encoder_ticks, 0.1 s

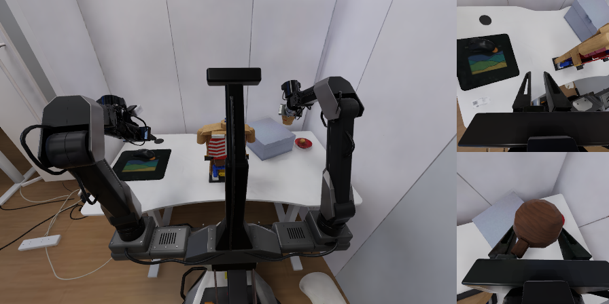R joints 11 110 -82 5 -24 15, 503 -305 244, 76 -24 -60, -29 -96 1, 69. L joints 15 68 -45 20 -31 12, 266 308 260, 66 -33 -68, -24 -94 22, 23. Camera -367 25 673, 79 -2 -61, -3 -100 0
2172,3296,1119,2104,1778,2221,69,2219,2825,1539,2280,1700,2185,23

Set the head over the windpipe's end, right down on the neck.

2246,3278,1024,2196,1771,2212,54,2282,2752,1662,2181,1803,2146,24
